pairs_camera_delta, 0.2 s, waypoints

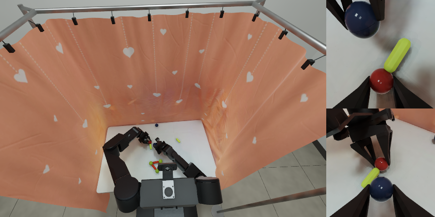R -68 324 1255, -62 -5 78, 68 -53 51, 33. L -128 313 1324, 61 64 47, -66 74 -15, 33. Camera 1252, -1 -63 -78

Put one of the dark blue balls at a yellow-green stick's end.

R: position x=-17 y=+37 z=-26 rotation rx=-2.6 ry=-2.0 rz=+0.7 grip=-10 | L: grip=-7
